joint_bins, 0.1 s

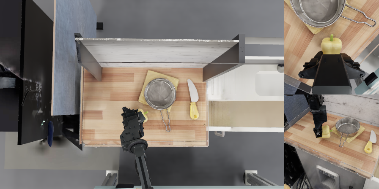R joints 16 15 24 0 49 70, 296 87 41, 0 0 -100, -82 -57 0, 38. Camera 323 63 1051, 5 0 -100, 2 -100 0

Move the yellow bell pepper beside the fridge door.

128 129 129 128 126 129 0
